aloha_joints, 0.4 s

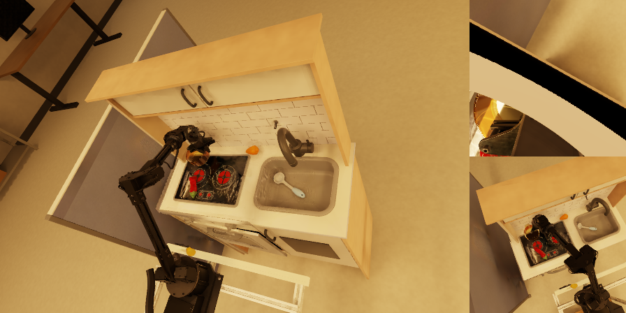R joints 16 39 -12 11 50 -21, 423 142 46, 16 19 -97, 51 -86 -9, 6. Camera 16 -499 744, 40 54 -74, 29 -84 -46
[0.279, 0.686, -0.211, 0.191, 0.880, -0.365, 0.12]

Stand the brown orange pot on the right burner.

[0.277, 0.665, -0.212, 0.185, 0.884, -0.361, 0.00]
